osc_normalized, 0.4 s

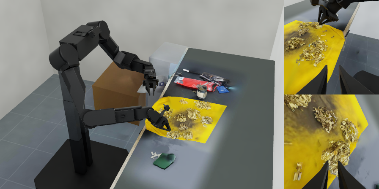R 585 -131 31, 67 20 -71, 66 -60 46, 17. L 407 105 86, 37 -83 -43, -91 -41 0, 20. Camera 899 -1475 1213, -27 78 -56, 94 33 0

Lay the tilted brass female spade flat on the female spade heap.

[-0.001, -0.008, -0.007, 0.000, 0.000, 0.000, 0.66, 0.000, 0.000, 0.000, 0.000, 0.000, 0.000, 0.56]
